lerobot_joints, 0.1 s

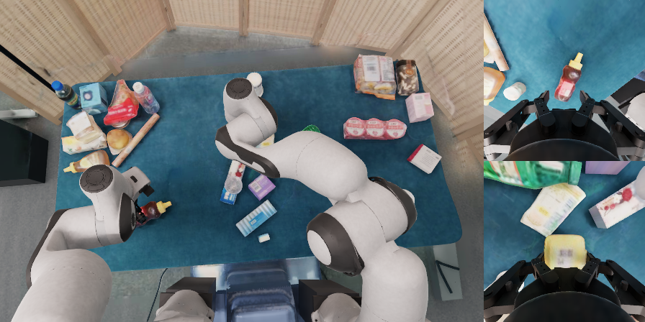R joints 15 47 17 -88 -16 133 129, 613 91 38, -1 0 -100, -69 72 1, 79. L joints 12 -10 14 -159 16 145 10, 323 416 114, -11 8 -99, -68 -73 2, 68. Camera 239 75 1100, 24 0 -97, 2 -100 0
{"right_j1.pos": 15.0, "right_j2.pos": 47.1, "right_j3.pos": 16.6, "right_j4.pos": -88.5, "right_j5.pos": -16.1, "right_j6.pos": 132.7, "right_j7.pos": 129.4, "right_grip.pos": 93, "left_j1.pos": 11.6, "left_j2.pos": -9.5, "left_j3.pos": 14.2, "left_j4.pos": -159.3, "left_j5.pos": 15.9, "left_j6.pos": 145.4, "left_j7.pos": 10.1, "left_grip.pos": 80}

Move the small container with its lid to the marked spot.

{"right_j1.pos": 14.9, "right_j2.pos": 46.2, "right_j3.pos": 16.8, "right_j4.pos": -88.9, "right_j5.pos": -16.0, "right_j6.pos": 132.2, "right_j7.pos": 129.3, "right_grip.pos": 46, "left_j1.pos": 11.6, "left_j2.pos": -10.0, "left_j3.pos": 14.2, "left_j4.pos": -159.8, "left_j5.pos": 16.0, "left_j6.pos": 145.6, "left_j7.pos": 10.0, "left_grip.pos": 80}
